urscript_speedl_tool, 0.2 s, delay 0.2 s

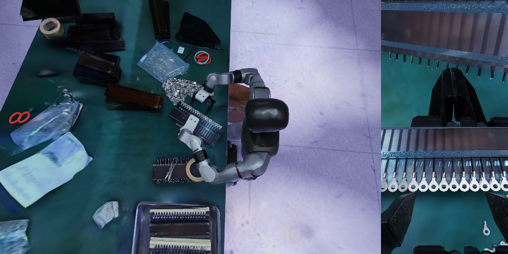R 37 1128 450, -40 69 -60, -82 2 57, 81. L -31 1128 341, -5 90 44, 86 27 -44, 0. Camera 1208, -1 95 30, 100 1 0

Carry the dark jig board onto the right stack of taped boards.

speedl(in_tool([0.136, -0.001, -0.089, -0.02, -0.02, 0.02]), a=5) # right
rq_move(1) # right
speedl(in_tool([0.045, -0.055, -0.142, 0.23, -0.01, 0.09]), a=5) # left
rq_move(255) # left
